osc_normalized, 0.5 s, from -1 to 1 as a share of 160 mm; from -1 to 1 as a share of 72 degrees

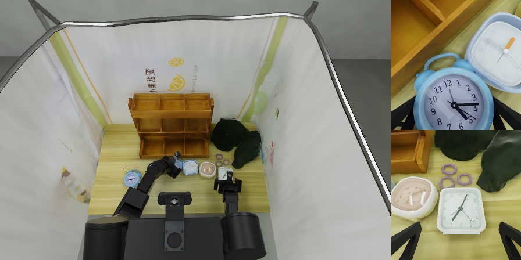R 364 -253 81, 79 -4 -61, -5 -100 0, 99. L 462 42 34, 36 -36 -86, -71 -71 0, 85. Camera -85 -39 1355, 52 -3 -85, -2 -100 3

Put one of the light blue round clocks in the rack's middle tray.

[0.000, 0.000, 0.000, 0.000, 0.000, 0.000, -0.98, 0.106, -0.020, 0.709, -0.031, -0.125, 0.050, 0.13]
